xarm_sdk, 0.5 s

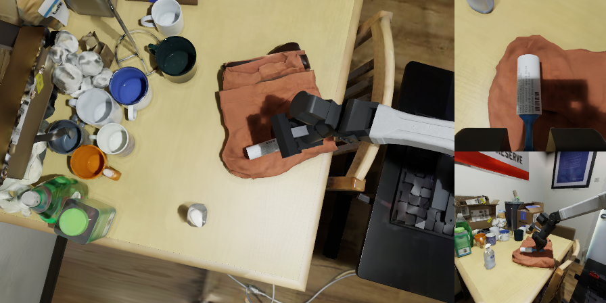R 453 -3 96, 46 27 -85, 52 -85 1, 8. Camera 577 186 1150, 3 -11 -99, -97 -25 0
arm.set_servo_cartesian([452.6, -3.5, 95.9, 179.3, -32.0, 31.6])
arm.set_gripper_position(91)

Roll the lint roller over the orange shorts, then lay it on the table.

arm.set_servo_cartesian([453.8, -8.8, 86.1, 180.8, -31.6, 31.7])
arm.set_gripper_position(0)
